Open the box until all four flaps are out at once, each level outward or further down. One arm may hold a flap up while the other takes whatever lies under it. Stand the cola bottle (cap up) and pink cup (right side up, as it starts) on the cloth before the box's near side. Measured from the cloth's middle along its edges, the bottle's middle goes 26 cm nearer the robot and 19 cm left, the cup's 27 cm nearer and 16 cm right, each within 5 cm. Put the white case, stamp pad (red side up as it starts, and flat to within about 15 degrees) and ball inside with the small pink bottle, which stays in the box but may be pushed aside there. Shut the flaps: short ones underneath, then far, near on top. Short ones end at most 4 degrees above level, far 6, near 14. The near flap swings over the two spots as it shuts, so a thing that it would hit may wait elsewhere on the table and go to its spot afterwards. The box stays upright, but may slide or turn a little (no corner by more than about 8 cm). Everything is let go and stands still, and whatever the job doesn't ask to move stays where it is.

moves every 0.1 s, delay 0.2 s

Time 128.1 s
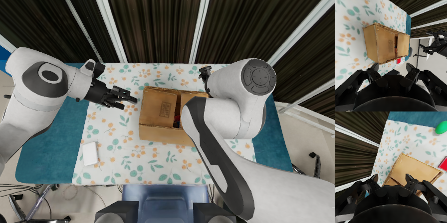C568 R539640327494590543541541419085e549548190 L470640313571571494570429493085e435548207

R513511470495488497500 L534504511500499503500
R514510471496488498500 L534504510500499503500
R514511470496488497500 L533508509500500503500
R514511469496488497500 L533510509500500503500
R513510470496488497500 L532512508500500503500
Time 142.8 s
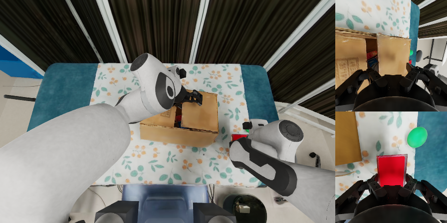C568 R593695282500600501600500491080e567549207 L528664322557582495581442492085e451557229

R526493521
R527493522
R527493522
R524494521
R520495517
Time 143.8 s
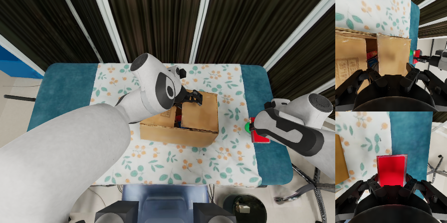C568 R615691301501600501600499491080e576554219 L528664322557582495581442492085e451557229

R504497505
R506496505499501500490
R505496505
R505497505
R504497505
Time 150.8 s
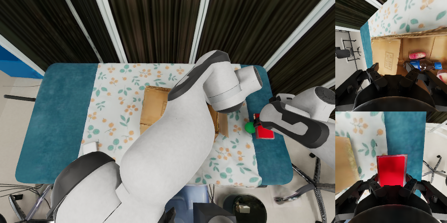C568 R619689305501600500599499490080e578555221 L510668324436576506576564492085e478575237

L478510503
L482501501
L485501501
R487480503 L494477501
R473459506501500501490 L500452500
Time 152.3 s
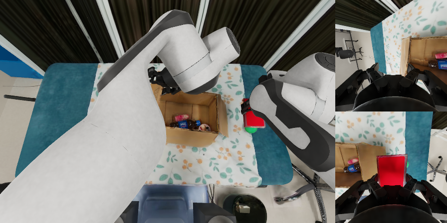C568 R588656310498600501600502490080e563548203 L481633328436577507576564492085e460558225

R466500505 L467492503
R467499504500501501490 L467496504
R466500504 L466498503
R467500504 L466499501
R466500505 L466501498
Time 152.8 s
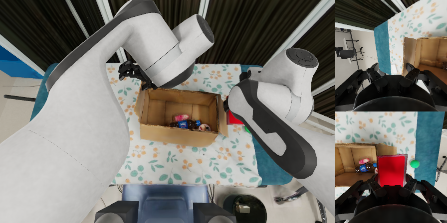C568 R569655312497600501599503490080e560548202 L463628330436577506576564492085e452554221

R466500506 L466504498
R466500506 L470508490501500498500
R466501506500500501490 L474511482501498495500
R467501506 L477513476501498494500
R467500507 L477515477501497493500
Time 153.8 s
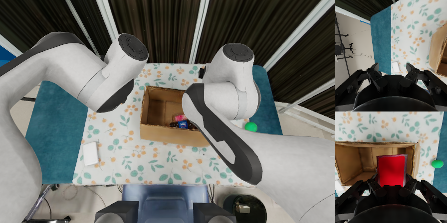C568 R533655316495600501599505490080e556549206 L435638313449586503586551499085e436547202

R466500507 L480517476501497492500
R467500507 L480516476501497492500
R467500507500500501490 L479516477501497492500
R466501506 L480517477501497492500
R466501507 L480517476501496492500
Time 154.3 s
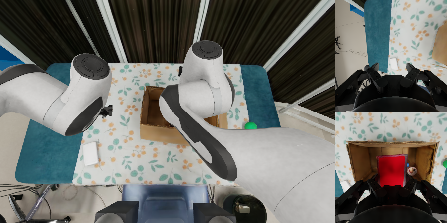C568 R514655317494600501599506490080e554550211 L424647301461592501592539506085e428547191

R466501507 L481516477501496492500
R470500506 L481516477501497492500
R474500506 L480516477501497492500
R486500504 L480518477501497492500
R496501503 L481519478501497491500
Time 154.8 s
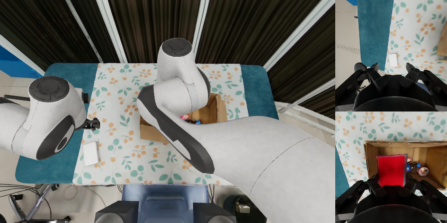C568 R497655319493600501599507490080e552552217 L413655289474597500596526514085e422549180

R503500502 L483520479501496491500
L486525482501497492500
L488528485501497493500
L490531487501497494500
L492532492501498495500
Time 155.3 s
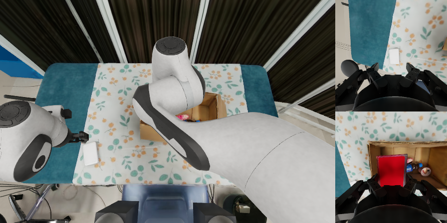C568 R496655320493600501599507490080e552553219 L404667279488599500597512521085e419550175

L497534495501499496500
L499536497500499497500
L500536499500499497500
L501534501501499497500
L502530501501499497500
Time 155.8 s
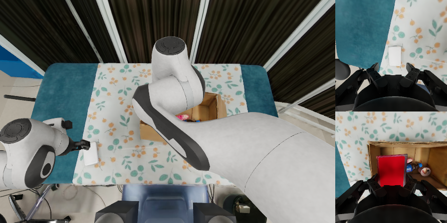C568 R496655320494600501599506490080e552553219 L400684275494600500597505524085e420549186

L502522501
L502516501501499498500
L502514501
L501515499500499498500
L501513500
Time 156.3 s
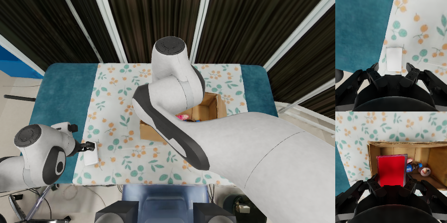C568 R496655320494600501599506490080e552553219 L401696276498600501597502526085e423548201

L501509501
L501507501
L501507500501500499500
L501508500
L501508499500499499500
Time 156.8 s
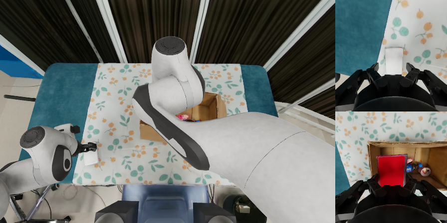C568 R496655320494600501599506490080e552553219 L401700276499600501597501526085e427549209

L501505499
L501502500
hold
hold
hold
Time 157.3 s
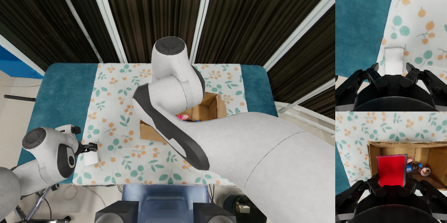C568 R496655320494600501599506490080e552554221 L401702276500600500596500527085e430551216

R495513505502504501490 L504513498
R490526511503507501490 L508526496
R489536513503507501490 L506530496
R491534512502507501490 L502521501
R496530507502503500490 L498505505501500498465
R498533502 L497500501501500499465
R499535500 L501500499500500500469
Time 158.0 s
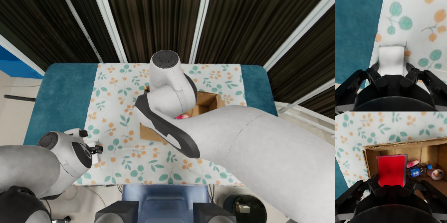C568 R492671325493600505598508479080e550558229 L403712275500600501596500527081e437555227

R500534501 L503500500500500500479
R500533501 L502501499499500500484
R499533500 L501501500500500500484
R500528501 L501486500500500500484
R500522501 L501471500
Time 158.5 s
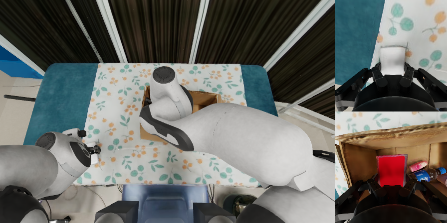C568 R491690325493600505598508480080e549564237 L403712275500600501596500527066e434553224

R500518501 L503460499
R499513501 L501471496
R499514501 L500471499e464494448
R500514501 L504466503
R499518500 L504463505
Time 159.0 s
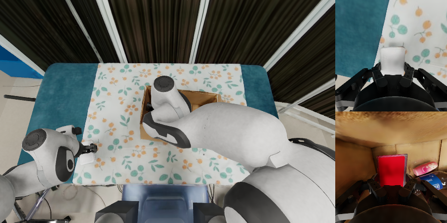C568 R491700325493600505598508480080e548569243 L403698275500600501596500526066e425549205

R499513501 L501475502
R499508502 L508480508499503501490
R500507501 L513479514499506501490
R500508500 L513476516500505501490
R500509500 L513479516500505501490
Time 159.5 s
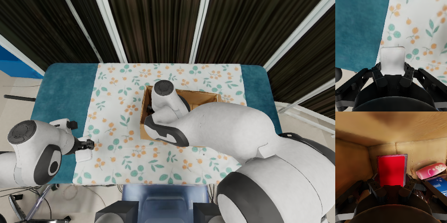C568 R491706325493600505598508480080e547572246 L407685280499600501598500522066e418549189

R500506501 L516484517500507501490
R499503501500501501514 L522483524499507501490
L521483525499507501490
L518484524500507501490
L519484523500507501490
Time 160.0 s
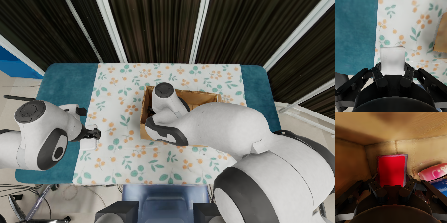C568 R491709325493600505597508479085e546574248 L416675291498600501600502509066e418549190

L519483523499507501490
L519484524499507501490
R501485499 L516487520500505501490
R503470499 L512489515500504501490
R505459498 L510490513499504501490
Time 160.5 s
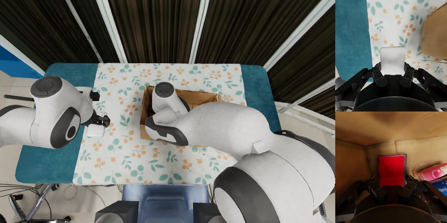C568 R491708325492600506597509479085e547572246 L426667303496600502600504496066e422548197

R504473497 L507492510
R507486497499505499500 L511490515500504501490
R510491497499509499500 L514488517500506501490
R511485497499509498500 L516487519500505501490
R508486496499508499500 L512490514499504501490
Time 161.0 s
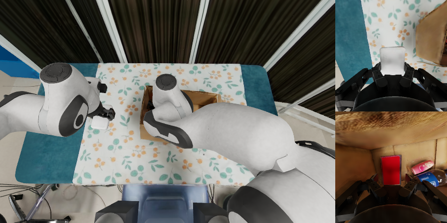C568 R494695325493600505596508472085e549566240 L432662310495600502599505488066e426548202

R505493498499505499500 L505494508
R506498498499505499500 L503494506500502500490
R506498498499506499500 L504495507
R505497498499506499500 L506495508500502500490
R505497498499505499500 L505496506
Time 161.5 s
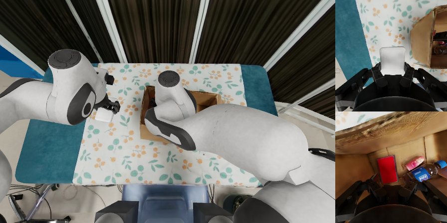C568 R497691324495600504592506461085e549564237 L436658315494600502598506482066e430548205

R505498499500504499500 L504496505499501500490
R504497499500504499500 L503496505500501501490
R504497498500504499500 L504495506500502501490
R503498498499504499500 L503496504
R503499499 L500497502
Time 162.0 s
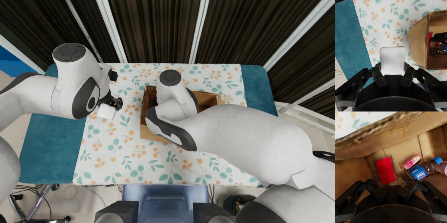C568 R499690324496600504588505453085e549563236 L439657318494600502598507479066e432548207

hold
hold
hold
hold
R507497498499508499500
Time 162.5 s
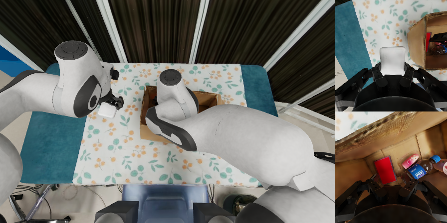C568 R499690324497600503587505452085e549562235 L440656319493600502597507479066e432548208

R514494496498517498500
R518493496498519498500
R516494496498518498500
R514497497499518499500
R513498497499519499500
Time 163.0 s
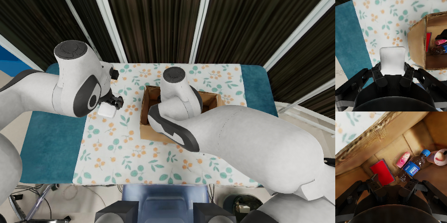C568 R506687323500600501571501430085e550561233 L439656319493600502597507479066e432548208

R512499497500519500500
R512499497500518500500
R511499497500518500500
R511500497500519500500
R511501498500519500500
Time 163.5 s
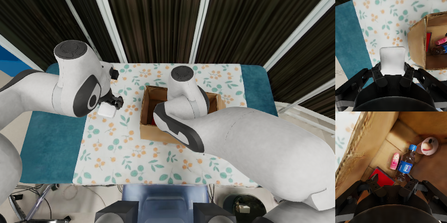C568 R513686322500600499542499409085e550559231 L439656319493600502597507479066e432548208

R512501498501519499500
R512501498501519499500
R511501497500518500500
R512501497499518499500
R513501498499518497500
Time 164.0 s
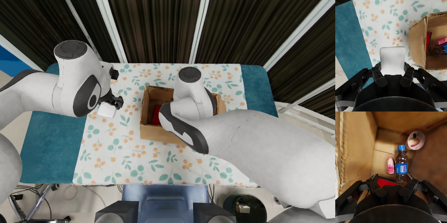C568 R519687321501600499506499400085e551558229 L439656319493600502597507479066e432548208

R512502497499518494500
R512502497498517493500
R513503497497517492500
R514503499497517492500
R513504499498517493500
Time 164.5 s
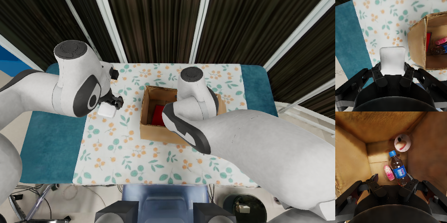C568 R525687319509599494471497404085e550558229 L439656319493600502597507479066e432548208

R512504498498517493500
R513504497498517493500
R512504497498518492500
R514505495494515491491
R516506493491511490491
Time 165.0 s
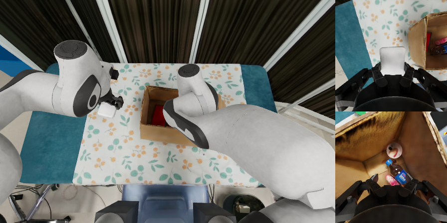C568 R532689317518597486441499420085e548560232 L439656319493600502597507479066e432548208

R509504498494506493493
R508503497495505494500
R508502493494506494500
R510504495494506493500
R507505498496504495500
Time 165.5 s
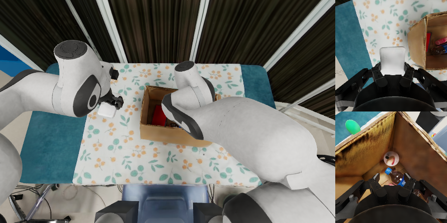C568 R538691313527591470429498430076e546564237 L439656319493600502597507479066e432548208

R505503497496503496500
R506501497497504496500
R507502497496504496500
R506504496496503496500
R504503498497503496500
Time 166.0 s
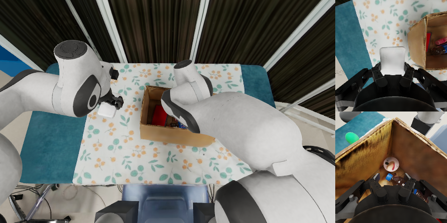C568 R541692311532587461424499436076e545567240 L439656319493600502597507479066e432548208

R502501500
hold
hold
hold
hold
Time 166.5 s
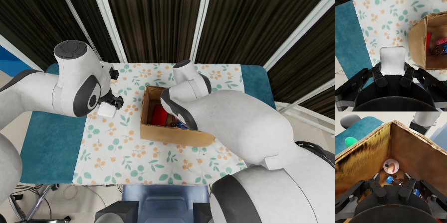C568 R542693311533584458422500438076e544569242 L439656319493600502597507479066e432548208

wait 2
R502507497
R505512494
R507516493
R507514494
R506511494500500501493
R506510493500499501493
R506505494500499500495
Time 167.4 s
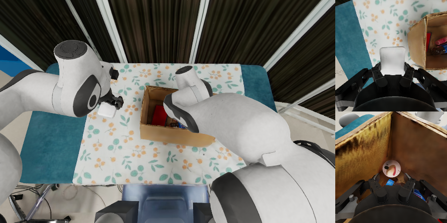C568 R545699307533584458422500438074e545569243 L439656319493600502597507479066e432548208

R505501495
R502498497501500500471
R500499499501500501471
R500500500500500500474
R500500500500500500483
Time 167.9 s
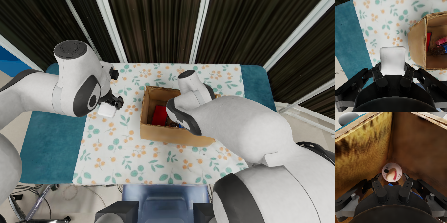C568 R547700305534585458422500437057e545568241 L439656319493600502597507479066e432548208

R498476503500500500483
R496452505500500500483
R496433505
R497437501
R499446500
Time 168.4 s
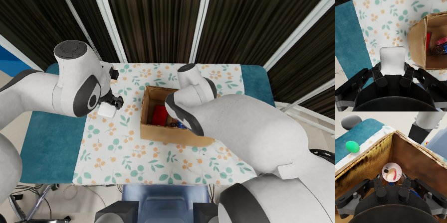C568 R546683307534585459423501437057e547564236 L439656319493600502597507479066e432548208

R498446501
R498441501
R497441500
R498467500
R499492500
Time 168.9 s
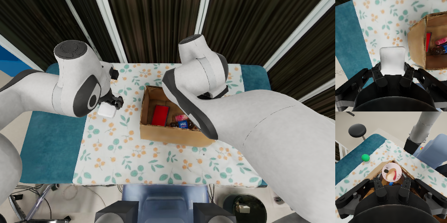C568 R545654308534585459422501437057e550557227 L439656319493600502597507479066e432548208

R500507499
R500502501
R500496501
R500497500
hold
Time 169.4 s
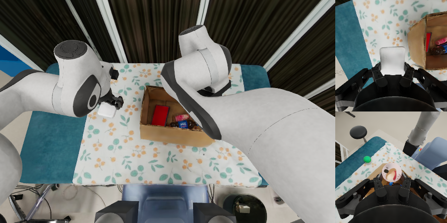C568 R545652308534585459422500437057e550556224 L439656319493600502597507479066e432548208

hold
R505495488 L515500501
R511491478 L530500503
R515489471 L539500504
R507496470 L536500504
R498503467 L532499503
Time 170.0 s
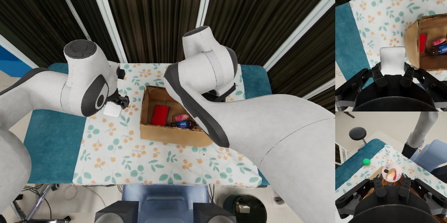C568 R549648300533584458422500437057e552553218 L450656320493600502597507478066e435549209

R493506465 L532499503
R493503465 L534500503
R494502466 L535500503
R494504466 L534499503
R493507466 L534500503
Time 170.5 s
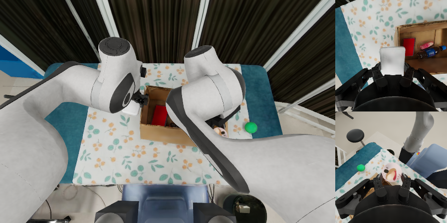C568 R547649283534584458422500437057e557548204 L468656322494600502597507478066e443550213

R494509466 L533502504
R494510467 L533503504
R494518473 L528512503
R494526478 L523521502
R495530481 L520526503
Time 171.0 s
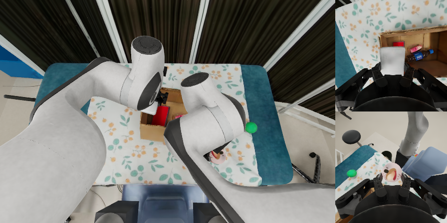C568 R544654266534584458423500437057e560547193 L485658323493600502597507478066e451553218

R496531488 L513529503
R496532495 L505530501
R496535499 L499533500
R496537499 L500534501
R496535500 L502534501
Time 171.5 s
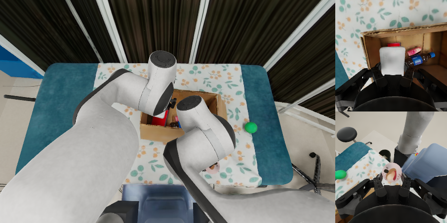C568 R543671260534584458422500437057e558547196 L490675324493600502597507479066e460557224

R497535501 L501534501
R498535501 L500534500
R499535501 L500533501e507512515
R498535501 L501533501e507513516
R498529501 L500527501
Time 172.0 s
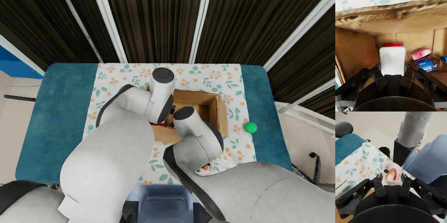C568 R541690260533584458422499437057e553550208 L491693324493600501597507479066e466563230

R499524501 L500521501
R500515502 L502513501
R500512502 L500510501
R500506501500500500528 L500507501
R500502501500500500528 L501505501
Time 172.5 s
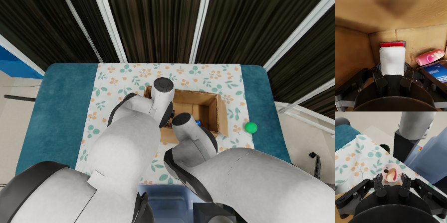C568 R540701260533585458422500437057e549553218 L491704324493600502597507479066e469568236

R501499501500500500528 L501502501500500499514
R501499500500500500519 L500500501500500500513
R502485503500500500510 L499499501500500500513
R503471506501499501500
R504461509
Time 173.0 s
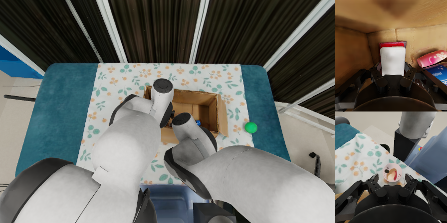C568 R541700261533584458422499437085e550553217 L491706324494600501598506479079e470569237

R503478503
R513491501501498502500 L501485500
R524495500502496503500 L502470500
R533488501503496504500 L502459499
R522490500502497503500 L500472498
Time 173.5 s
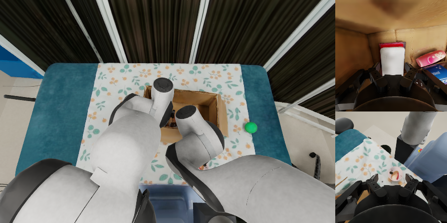C568 R546689263532586461425499434085e554549207 L492700325494600502597506479079e469567235

R521492501503497503500 L505485497500505500493
R527492501503496503500 L512489497500511499493
R535487501504496504500 L517484498500513498500
R534487500503495504500 L514488498499512498500
R531489501503495504500 L512496498498512499500
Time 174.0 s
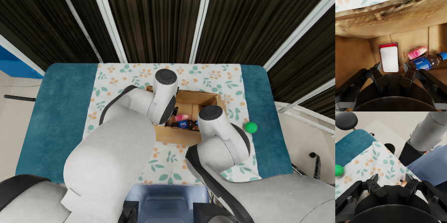C568 R561682264529590467429497430085e561547196 L496689324496600502594504466072e465563231

R532490501503496504500 L512500499499513498500
R533490505504495504500 L514499500499513498500
R532491507504494504500 L514500499499512498500
R531492509503495504500 L515500499499512498500
R528497516503495505500 L516500499499512498500
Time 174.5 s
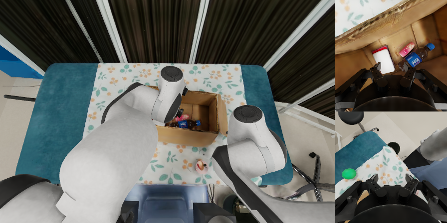C568 R578676267524594475436496423085e565547187 L503688323499600500583501444072e465562231

R524500525504495505500 L514500499498512498500
R521504527504495504500 L514500499498512498500
R517507529503495504500 L514501499499513497500
R513508531503495504500 L514501498499513498500
R511510533502496504500 L514502497499512498500
